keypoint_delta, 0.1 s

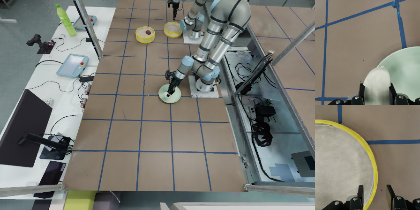R 230 900 1690, 0 100 0, 0 0 100, 36. L 119 915 609, -39 86 -33, 7 39 92, 35. Camera 1012, 3 88 48, 100 -4 0

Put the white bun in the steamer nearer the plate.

R500500500500500495500500504 L500499500500497496500501504
